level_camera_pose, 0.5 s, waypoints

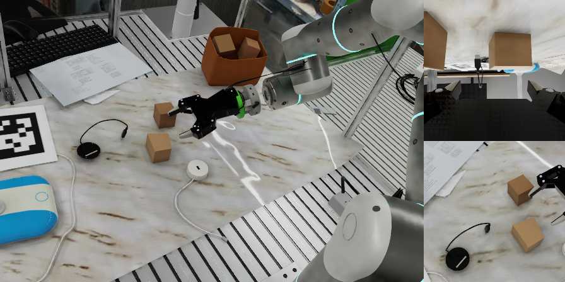R 66 750 791, -84 39 -38, 40 -2 -91, 85. Camera 831, 16 70 70, 97 -23 0
R516687448416539462540498409085

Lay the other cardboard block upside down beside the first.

R514689474418543462539493408086
